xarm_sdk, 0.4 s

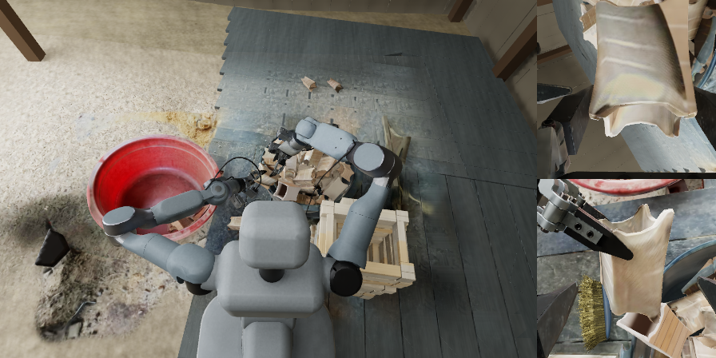R 528 -5 474, -4 45 -89, 98 -16 -13, 95. L 515 44 428, 61 -59 -53, -17 55 -81, 71. Camera -194 23 1618, 50 -1 -86, 1 -100 2
right.set_servo_cartesian([528.2, -5.1, 473.9, -171.7, -25.6, 76.9])
right.set_gripper_position(793)
left.set_servo_cartesian([515.2, 44.4, 428.4, -123.1, 13.6, -142.7])
left.set_gripper_position(599)

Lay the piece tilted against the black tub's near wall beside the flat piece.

right.set_servo_cartesian([505.6, 1.5, 472.8, -177.2, -39.8, 86.4])
left.set_servo_cartesian([453.7, 93.6, 352.5, -130.5, -1.6, -135.5])
left.set_gripper_position(290)
